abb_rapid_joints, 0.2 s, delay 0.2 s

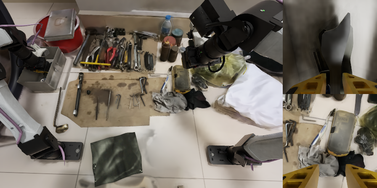R joints 38 89 88 -66 11 24, 298 -169 235, 42 8 -90, 19 -98 0, 31. L joints 26 127 97 -55 2 24, 398 548 37, 9 1 -100, 2 -100 -1, 20. Camera -32 2 617, 46 2 -89, 3 -100 -1
T_ROB_R: MoveAbsJ [37.7,89.1,87.9,-65.8,11.0,24.3], vmax, fine, tool0;
T_ROB_R: g_MoveTo 31.2;
T_ROB_L: MoveAbsJ [25.7,126.6,96.8,-55.3,1.6,24.4], vmax, fine, tool0;
T_ROB_L: g_MoveTo 19.6;

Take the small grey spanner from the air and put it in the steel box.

T_ROB_R: MoveAbsJ [37.7,90.1,88.1,-66.0,11.0,24.4], vmax, fine, tool0;
T_ROB_L: MoveAbsJ [25.6,127.3,98.1,-56.9,1.9,24.1], vmax, fine, tool0;
T_ROB_L: g_MoveTo 0.0;
